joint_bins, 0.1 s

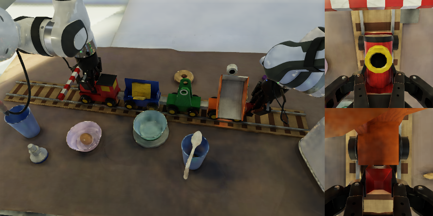R joints -8 14 17 -124 24 138 -93, 557 -250 49, 0 32 -95, 100 -7 -2, 33. L joints -19 16 9 -111 -3 126 -90, 602 331 84, 0 1 -100, 99 -11 0, 47. Camera 9 2 705, 63 8 -77, 9 -100 -3

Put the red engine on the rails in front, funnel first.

128 128 128 128 128 128 128 0 128 128 128 128 128 128 128 18
